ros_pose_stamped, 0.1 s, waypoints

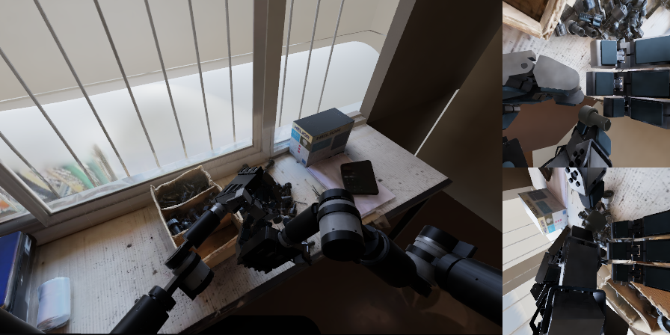R 427 -75 162, 98 -16 -9, -11 -92 39, 41, tips -113 -64 132, -109 -112 133, -79 -123 128, -61 -149 126. L 449 -74 191, -35 -62 -70, 93 -14 -34, 0, tips -116 73 124, -96 95 117, -54 88 105, -34 107 96. Base. Camera 40 1 779, 71 0 -71, 0 -100 0
right_pose: {position: {x: 0.4269, y: -0.0745, z: 0.1616}, orientation: {x: 0.733, y: 0.087, z: 0.648, w: 0.186}}
right_gripper: {position: 0.0406}
right_thumb: {thumb_x: -0.1127, thumb_y: -0.0636, thumb_z: 0.1319}
right_index: {index_x: -0.1088, index_y: -0.1119, index_z: 0.1333}
right_middle: {middle_x: -0.0793, middle_y: -0.1230, middle_z: 0.1277}
right_ring: {ring_x: -0.0611, ring_y: -0.1490, ring_z: 0.1256}
left_pose: {position: {x: 0.4487, y: -0.0742, z: 0.1911}, orientation: {x: 0.659, y: 0.646, z: -0.369, w: 0.107}}
left_gripper: {position: 0.0000}
left_thumb: {thumb_x: -0.1163, thumb_y: 0.0734, thumb_z: 0.1236}
left_index: {index_x: -0.0955, index_y: 0.0948, index_z: 0.1171}
left_middle: {middle_x: -0.0543, middle_y: 0.0884, middle_z: 0.1047}
left_ring: {ring_x: -0.0336, ring_y: 0.1071, ring_z: 0.0959}
base: {forward: 0.0000, left: 0.0000, turn_left: 0.000}

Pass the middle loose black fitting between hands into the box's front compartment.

right_pose: {position: {x: 0.4261, y: -0.0739, z: 0.1623}, orientation: {x: 0.733, y: 0.091, z: 0.648, w: 0.185}}
right_gripper: {position: 0.0401}
right_middle: {middle_x: -0.0813, middle_y: -0.1258, middle_z: 0.1290}
right_ring: {ring_x: -0.0610, ring_y: -0.1489, ring_z: 0.1256}
left_pose: {position: {x: 0.4587, y: -0.0681, z: 0.2111}, orientation: {x: 0.661, y: 0.645, z: -0.367, w: 0.109}}
left_thumb: {thumb_x: -0.1162, thumb_y: 0.0731, thumb_z: 0.1239}
left_index: {index_x: -0.0954, index_y: 0.0948, index_z: 0.1178}
left_ring: {ring_x: -0.0336, ring_y: 0.1070, ring_z: 0.0957}
base: {forward: -0.0001, left: -0.0001, turn_left: 0.001}
